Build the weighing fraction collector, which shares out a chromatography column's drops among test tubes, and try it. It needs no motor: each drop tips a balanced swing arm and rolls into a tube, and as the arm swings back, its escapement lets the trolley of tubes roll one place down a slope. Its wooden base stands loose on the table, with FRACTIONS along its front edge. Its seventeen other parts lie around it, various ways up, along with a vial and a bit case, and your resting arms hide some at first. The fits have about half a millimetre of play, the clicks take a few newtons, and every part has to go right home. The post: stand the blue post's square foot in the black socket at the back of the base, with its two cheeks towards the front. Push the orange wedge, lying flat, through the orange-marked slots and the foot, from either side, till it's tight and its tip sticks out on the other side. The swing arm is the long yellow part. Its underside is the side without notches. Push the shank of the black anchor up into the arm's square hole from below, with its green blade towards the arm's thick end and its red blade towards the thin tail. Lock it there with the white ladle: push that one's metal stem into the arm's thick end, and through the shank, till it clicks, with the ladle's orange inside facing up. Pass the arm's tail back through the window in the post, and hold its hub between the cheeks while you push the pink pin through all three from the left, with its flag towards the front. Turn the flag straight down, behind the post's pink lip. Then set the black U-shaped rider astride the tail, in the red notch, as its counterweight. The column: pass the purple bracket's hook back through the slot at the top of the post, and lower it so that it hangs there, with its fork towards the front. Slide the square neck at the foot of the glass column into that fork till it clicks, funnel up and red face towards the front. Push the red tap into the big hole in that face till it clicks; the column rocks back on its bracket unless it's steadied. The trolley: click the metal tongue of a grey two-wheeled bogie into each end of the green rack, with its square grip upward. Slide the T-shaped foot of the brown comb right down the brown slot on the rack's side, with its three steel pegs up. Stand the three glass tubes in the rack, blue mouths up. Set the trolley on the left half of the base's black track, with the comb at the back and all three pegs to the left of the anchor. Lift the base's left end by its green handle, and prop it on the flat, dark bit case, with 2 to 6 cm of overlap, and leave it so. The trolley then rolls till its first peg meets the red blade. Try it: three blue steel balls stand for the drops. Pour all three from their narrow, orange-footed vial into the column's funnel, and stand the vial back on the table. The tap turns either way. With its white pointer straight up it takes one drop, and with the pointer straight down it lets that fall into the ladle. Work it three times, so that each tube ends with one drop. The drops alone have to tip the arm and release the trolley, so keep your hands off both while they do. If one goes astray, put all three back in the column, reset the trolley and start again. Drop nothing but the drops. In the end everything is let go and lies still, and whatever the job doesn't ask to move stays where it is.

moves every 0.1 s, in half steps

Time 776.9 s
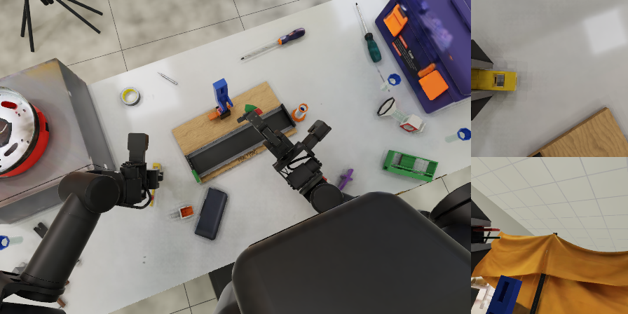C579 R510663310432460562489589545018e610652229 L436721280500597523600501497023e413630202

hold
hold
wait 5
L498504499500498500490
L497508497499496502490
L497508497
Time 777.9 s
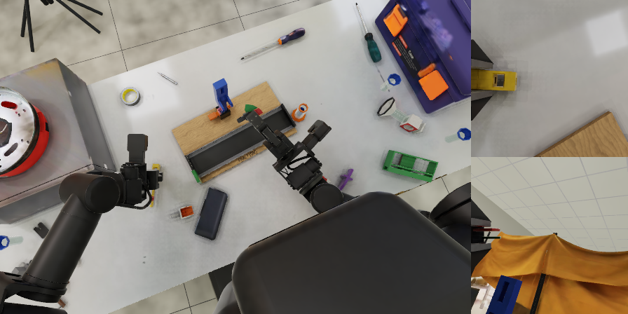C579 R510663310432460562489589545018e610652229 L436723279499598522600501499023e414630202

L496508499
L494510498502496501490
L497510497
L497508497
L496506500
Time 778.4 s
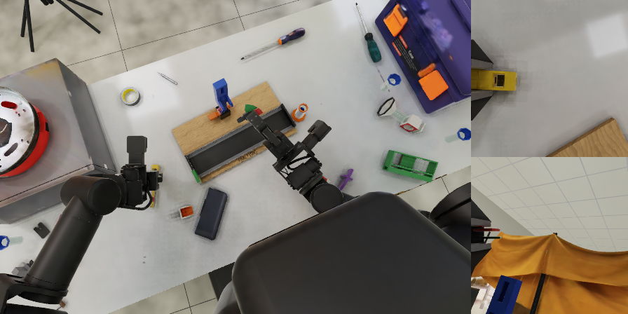C579 R510663310432460562489589545018e610652229 L435724279498597523600502501023e414631201

L500506500
L502506501
L502504501
hold
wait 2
L500500500499500502516
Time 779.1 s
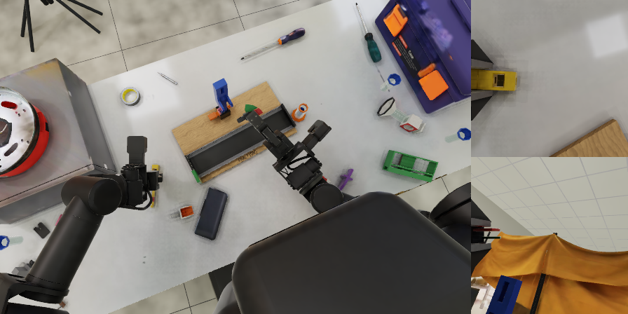C579 R510663310432460562489589545018e610652229 L435725279498597523600502501023e414631201

L501500498499500502516
L501500498498500499514
L500500500498500499505
hold
hold
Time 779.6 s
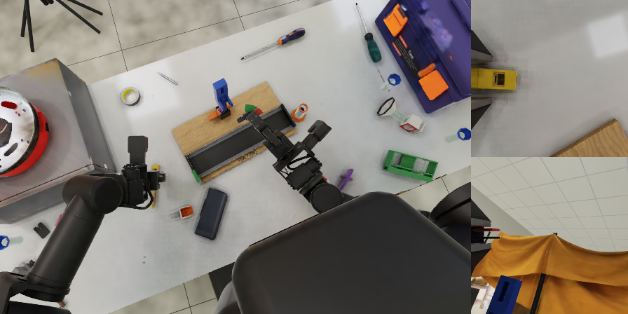C579 R510663310432460562489589545018e610652229 L435725279498598522600502501038e414631201

hold
L499486497
L500476496502500501500
L497456486508500501500
L499442474509500499500
L496444447520504499500
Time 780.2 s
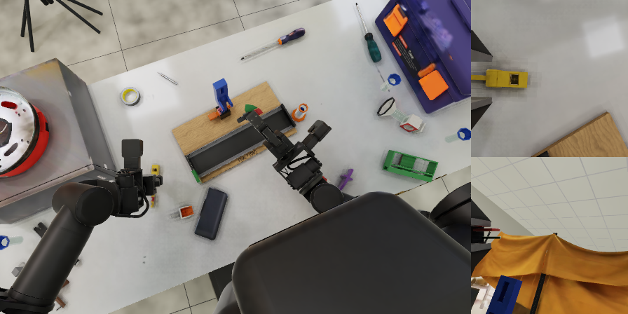C579 R511663310432460562489589545018e610652229 L435715276499596529600501501038e410624195

L496448430532508499500
L500472425522508499500
L507488447511504498500
L505494470509502499500
L503496474506502500500
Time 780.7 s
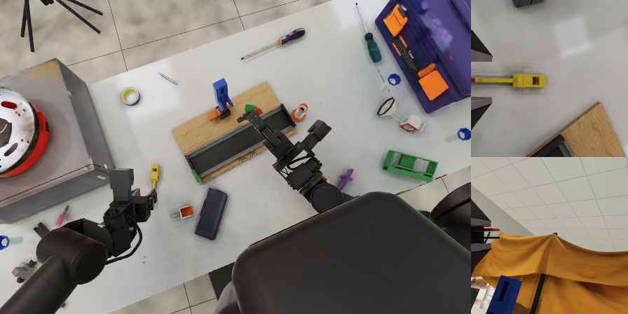C579 R511663310432460562489589545018e610652229 L434709265500589545600501498038e405607180

L503496480504502500500
L501498485
L500498487503502499500
L502496488507502498500
L502498484
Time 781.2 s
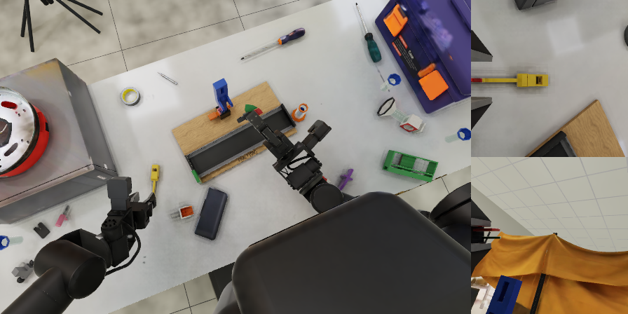C579 R511663310432460562489589545018e610652229 L434708262501587549600501497038e404602179

L502498484503502499500
L503498492
L502500494
hold
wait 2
L502512507
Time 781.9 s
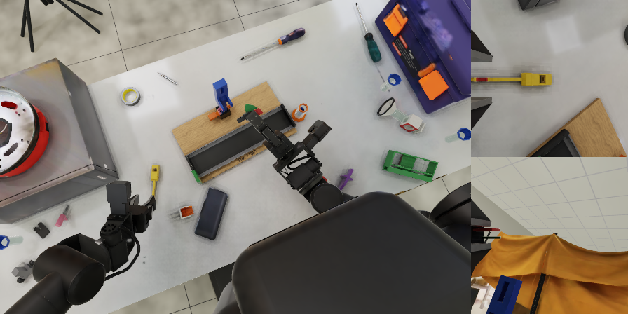C579 R511663310432460562489589545018e610652229 L434708260502587550600500496038e404601179

L503526516
L501538526
L499542532502498501500
L499542532
L499536525
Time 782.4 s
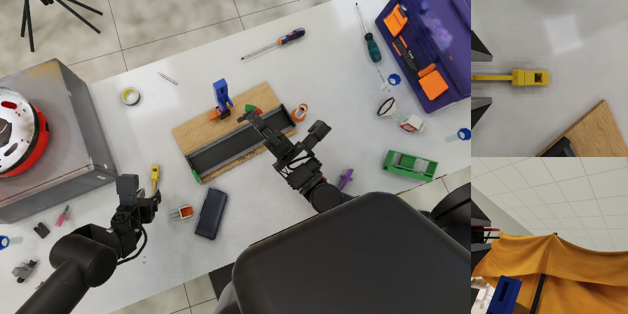C579 R511663310432460562489589545018e610652229 L435718266502586550600500496038e407613180

L499530519
L499520515
L498516512
L498514510
L499514508
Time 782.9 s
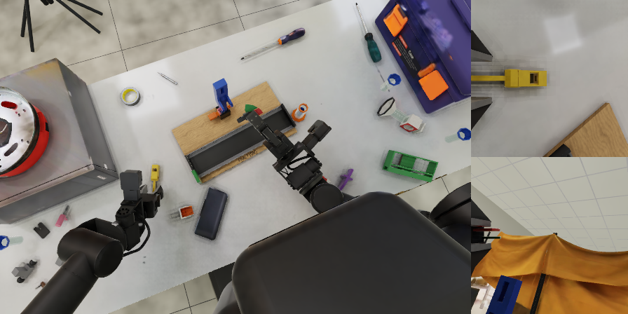C579 R511663310432460562489589545018e610652229 L435723269502586551600500497038e409619181

L499512508
L499510508
L500508506
L500508506
L498510506
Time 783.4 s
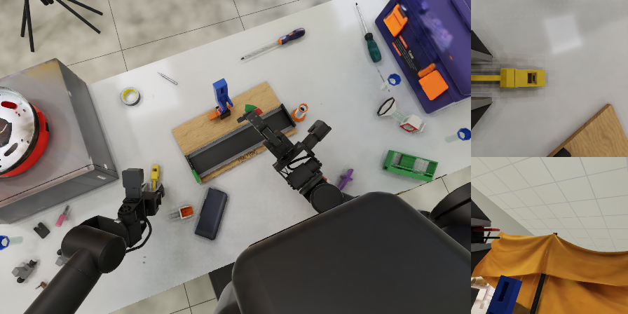C579 R511663310432460562489589545018e610652229 L435725271502586551600500497038e411622182

L499506504500500500462
L499502502500500500462
L499500502500500500475
L499500502500500500495
L499500502500500500495
L499500502500500500495
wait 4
L500488500
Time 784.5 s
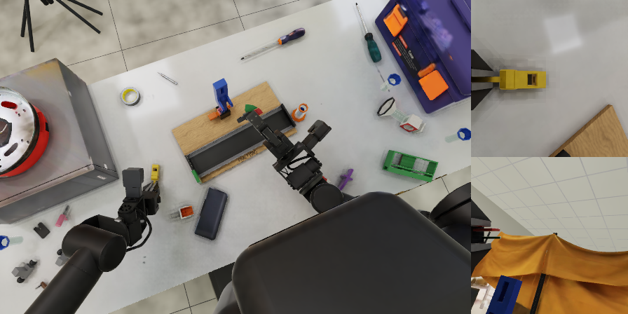C579 R511663310432460562489589545018e610652229 L435726271502586550600500497006e411623183

L500476500
L519442511507500486495
L541416522515500471495
L557412530522498459495
L570420530522498451495
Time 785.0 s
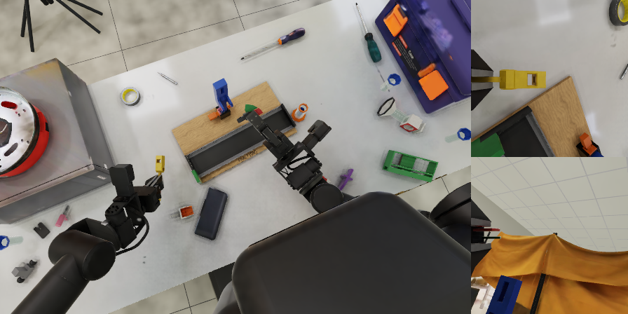C579 R511663310432460562489589545018e610652229 L445709276522577560597475496006e407614180

L539458515512500473495
L508490503504500495495
hold
hold
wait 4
L518484509505500487495
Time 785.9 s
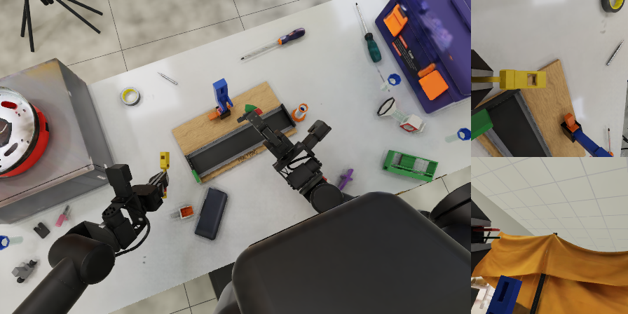C579 R511663310432460562489589545018e610652229 L449705278529572563594466495006e407613179

L538468518512500473495
L558450528520500458495
L574440531522498446495
L577436535523498444495
L577436535524498445495
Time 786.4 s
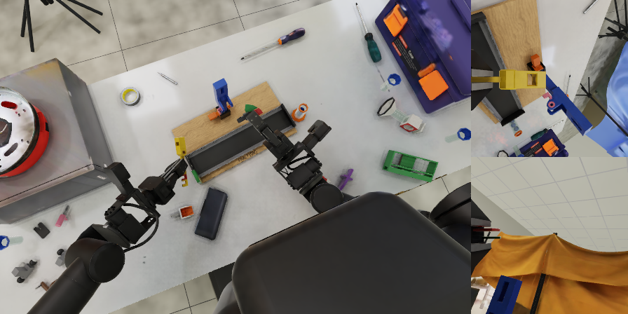C579 R511663310432460562489589545018e610652229 L466689286554539575571432485006e411620179

L577434535525498443495
L579436535525500443495
L578436537525500443495
L578434537523498443495e572584507
L570438534521498448495e575578511
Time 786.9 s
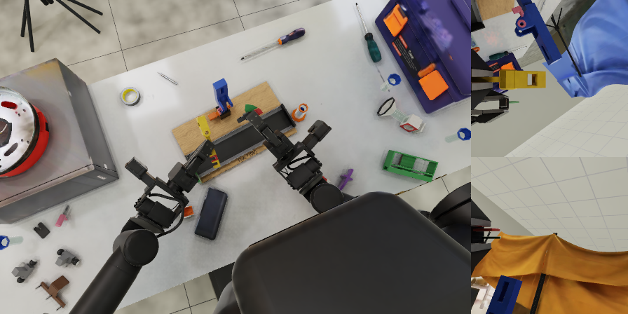C579 R511663310432460562489589545018e610652229 L485673294562494578533411468006e423637180

L562444529520498452495
L545460523515500465495
L534472517511500476495
R490488509 L516486510504500489495
R480478518498502499490 L507496505
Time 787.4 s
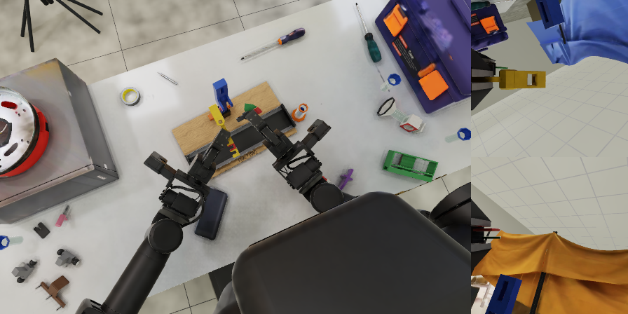C579 R510662311432462562490589544018e610652230 L496663299556468577508410457006e435647183

R467464526499502497490
R458460527499502497490
R462466516
R468478505
R483490500
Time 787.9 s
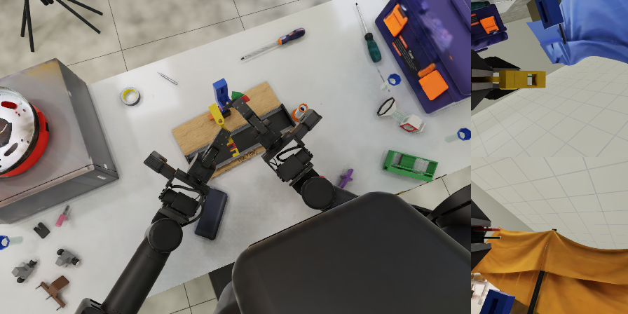C579 R502656316432463564492590543018e606654232 L495663299556468577508410457006e435647184

R492496499
hold
hold
hold
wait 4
R500500500497506501490
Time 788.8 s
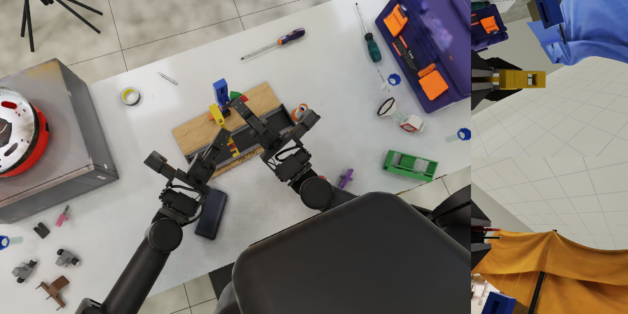C579 R501655316432463563492590543018e605655232 L496663299556468576508410457006e435647184

R498502499497510503490
R495504496499506504490
R497504497
R499502497e506500513
R497502497e507500515
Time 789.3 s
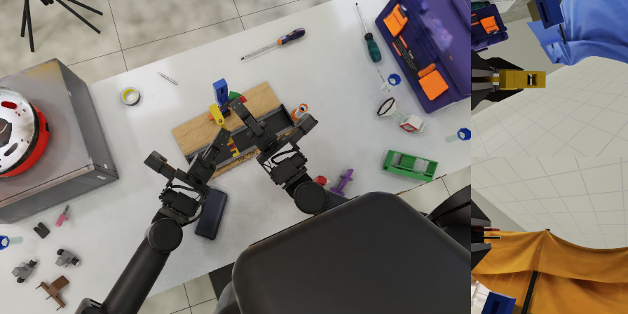C579 R500655315436462567492590543018e602655231 L496663299556468576508410457006e435647184

R494502498
R496502499
R498502499
R498502499
R492500497
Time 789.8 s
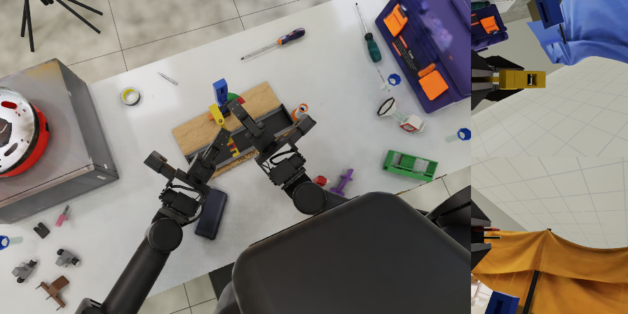C579 R499656315436463567492590543018e602656232 L496663299556468577508410457006e435647184

R489500494
R491502495e501500513
R491502497e501500515
R488502493
R491502495
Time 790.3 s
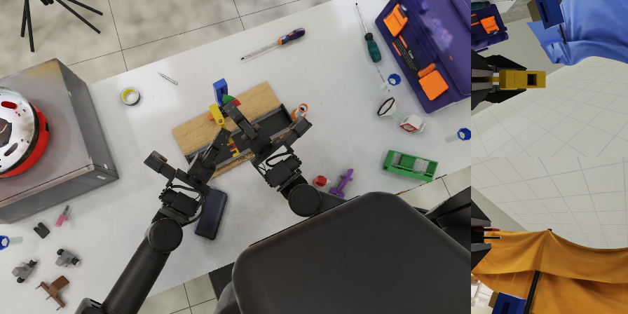C579 R497656314436462567492590543018e600656234 L496663299556468576508410457006e435647184

R492500497
R494500498
R496500499
R496500499e505500515
Re505500515
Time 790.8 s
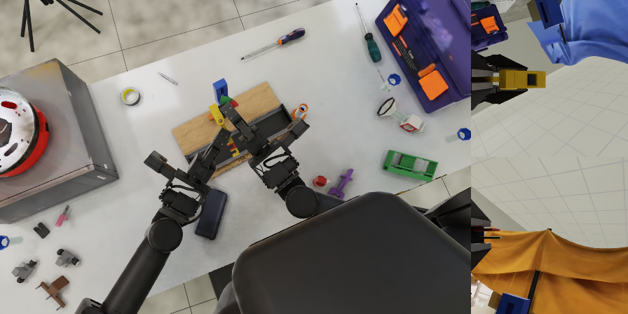C579 R495656313436463567492590543018e600656234 L496663299556468577508410457006e435647184

R496500499
hold
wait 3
R501500498498498499517
R501500498498498499517
R500500500500500500514
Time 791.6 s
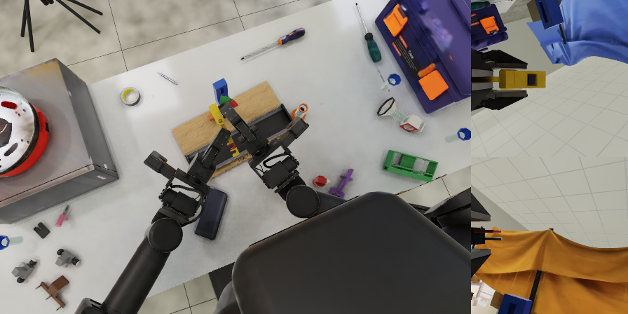C579 R495656313435463566492590543031e600656236 L496663299556468577508410457006e435647183

hold
hold
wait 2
L484508479
L469514463
L442524443
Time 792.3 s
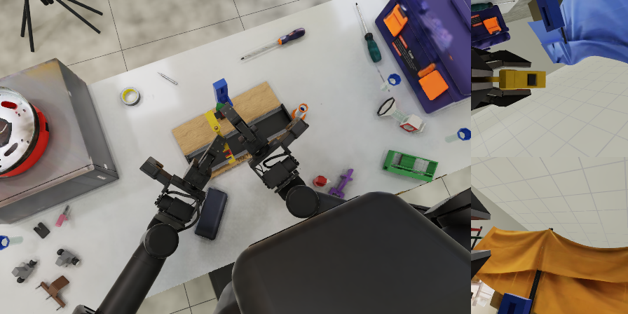C579 R495656313435463567492590543033e600656236 L491665294556468576507410457006e432644180

L426524428
L415524424
L411518429
Re506500513 L406512436e466446464
Re505498515 L404510437e469446467
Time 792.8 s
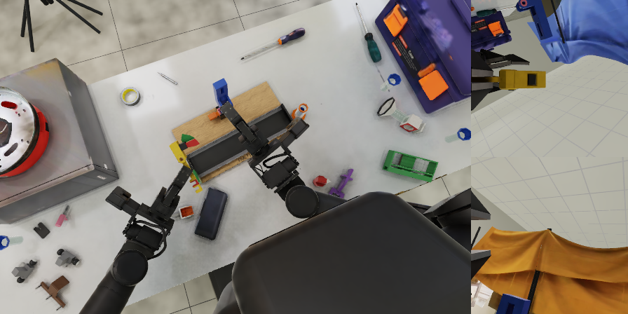C579 R495656313436463567492590543033e601656236 L470668276556467576507410456006e422631171

R506506489 L400506442
R514510484500502500500 L400504446
R524524464503498497500 L397494456
R530536447505494493500 L395488461
R512560432517482476517 L438472507
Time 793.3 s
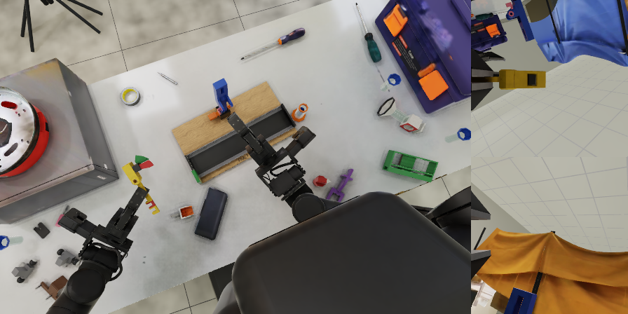C579 R499661305432461563494588548036e605655235 L445667265556468577507410457006e413617169

R489570421533472463517 L485462548
R478574428537468458511 L511462551
R473568435536468460500 L516476538
R471564440536468460500 L510488519
R469564440536468460500 L502494507
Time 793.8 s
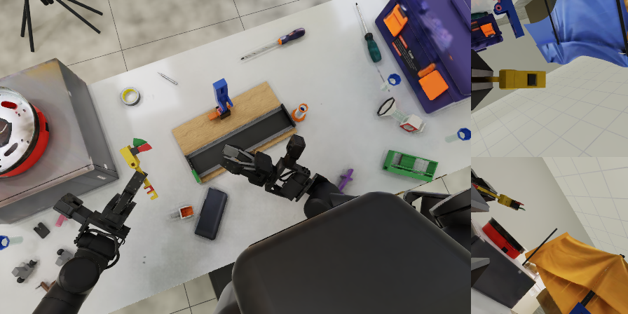C579 R492678286407476528505567574049e611652243 L446661273556468576507410457006e412617171

R468562443537468463500 Le507506494
R468562443537468463500
R469560446538468461500
R469558446538468461500
R466554447537468463500e493496538
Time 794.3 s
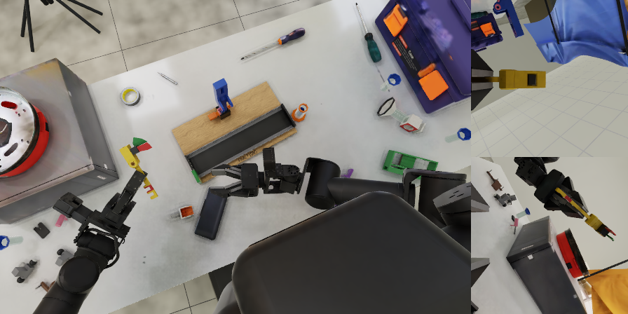C579 R483695270400508495498535593049e610651254 L446661273556468576507410457006e413618170

R464552446537468463500e483500534
R464550448537470464500
R460546447538468465500
R463542450535470468500
R463534455530472471500
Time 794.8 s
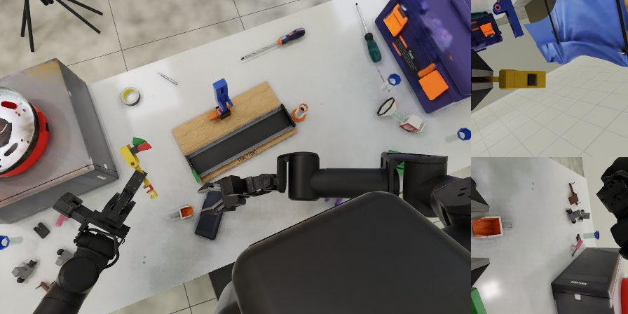C579 R475710257414546478478507597049e603652263 L446661273556468576508410457006e413618170

R475526465523480479500
R479512475516486487500
R492510488507494492500
R495498496
hold
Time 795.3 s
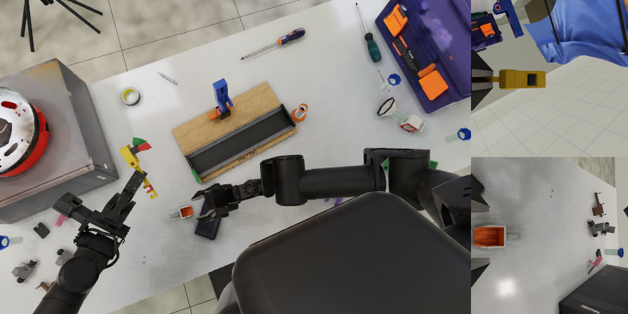C579 R472713253420555476471500596049e596653266 L446661273556468576508410457006e413618170

hold
R491510497
R482520496
R472530494
R469536493
R466532489
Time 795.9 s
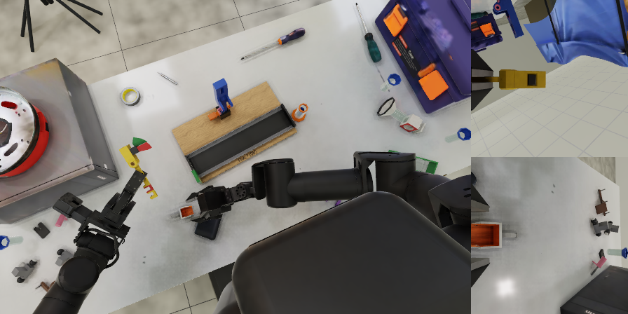C579 R466719251420555476471500596049e590654264 L446661273556468576508410457006e413618170

R469524491
R475518493
R485514494
R487512495
R486510497
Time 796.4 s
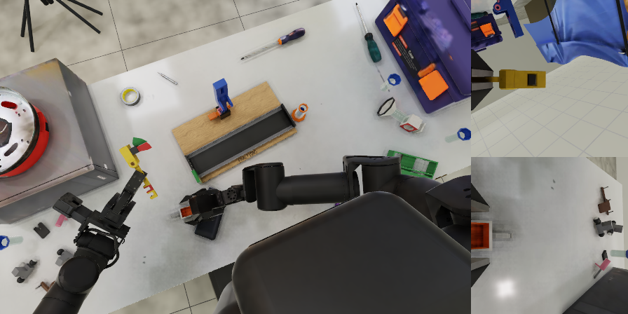C579 R461723250420555476471500596049e583656263 L446661273556468576508410457006e413618170

R486508497
R489508496
R491508497
R492506497
R492506499
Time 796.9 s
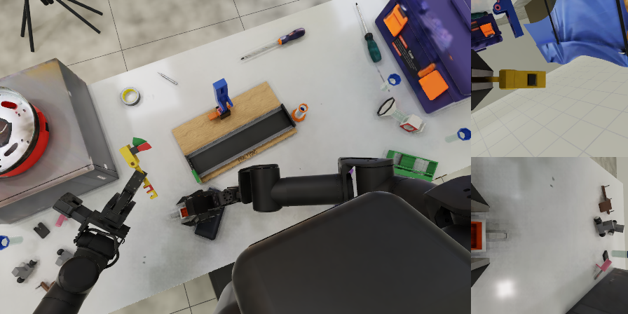C579 R458725249420555476471500596049e580656262 L446661273556468576508410457006e413618170

R494504498502500501460
R498502499502500501460
R500502500500500500463
R500502500500500500467
R500502500500500500467
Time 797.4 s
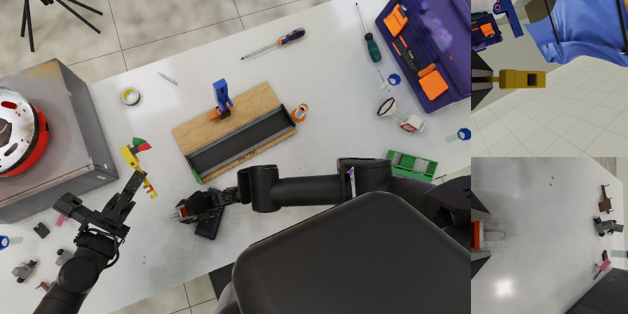C579 R457725249420555476471499596034e579656262 L446661273556468576508410457006e413618170

R500502500500500500467
hold
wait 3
R503488499
R503476499
R517438511506502500490
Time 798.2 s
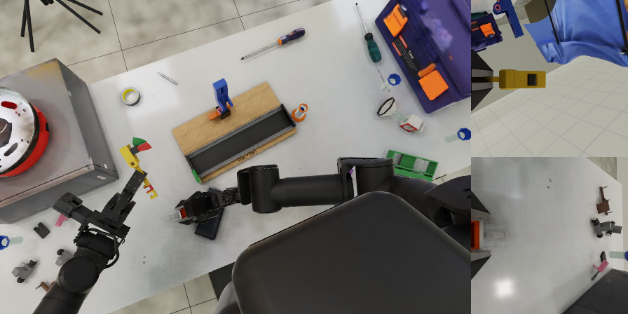C579 R458722249420556476471499596034e582656262 L446661273556468576508410457006e413618170

R536410524511506500490
R559406541519510501490
R578420548526512499490
R592438551529512496490 L516500508511496510495
R595444550529512496490 L532500516522494521495
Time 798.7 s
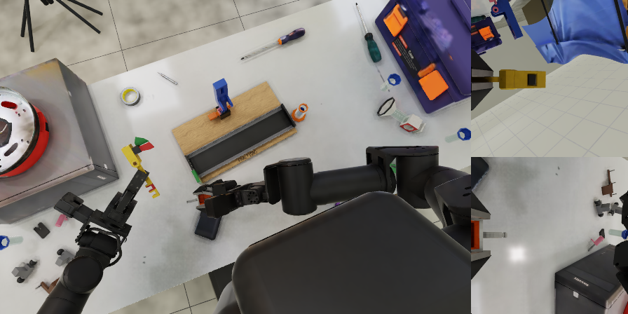C579 R476703261421561497480478596034e603650268 L448661274557468576514413453006e415621170

R600452554529514496490 L552496528534492530495
R602458553531514497490 L563496536543488539495
R604464553531514497490 L566496539547488541495
R604466549529514496490 L566496539545488540495
R605468549532514495490 L566496541545486540495
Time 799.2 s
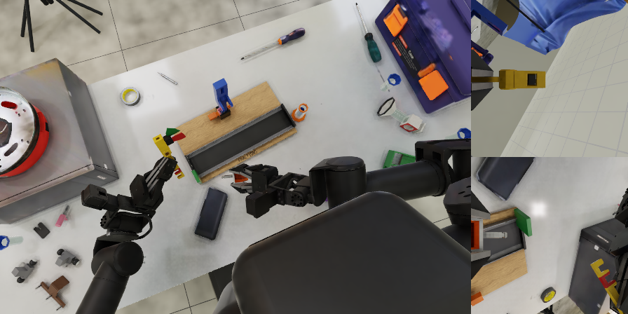C579 R500694275424561524491454588034e623638269 L463661282563463569544444430006e427637173

R605468549534514493490 L566498539547488541495
R607468544535516492490e570436479 L566498539547488541495
R606468541534518493490e562436476 L566498541545488540495e569556551
R607466539539520493490 L566498541545488540495e567550555
R611466541544520491490 L559496543547486541495
